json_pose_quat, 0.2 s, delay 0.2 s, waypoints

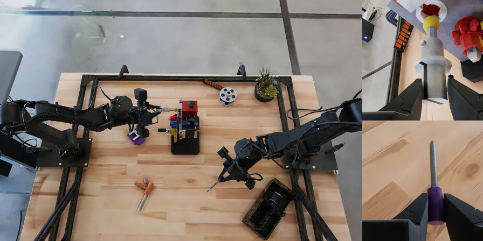R -110 -135 72, -41 63 -66, 73 66 18, 12. L 148 115 128, 42 -79 -44, -72 0 -69, 18. Camera -300 14 1030, 41 1 -91, 1 -100 0
{"right": {"position": [-0.110, -0.135, 0.072], "rotation": [0.338, -0.336, -0.846, -0.240], "gripper": 0.012}, "left": {"position": [0.148, 0.115, 0.128], "rotation": [0.053, 0.472, -0.704, 0.528], "gripper": 0.018}}

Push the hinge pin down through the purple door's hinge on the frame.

{"right": {"position": [-0.100, -0.105, 0.092], "rotation": [0.270, -0.241, -0.885, -0.294], "gripper": 0.000}, "left": {"position": [0.149, 0.116, 0.128], "rotation": [0.052, 0.472, -0.703, 0.529], "gripper": 0.000}}
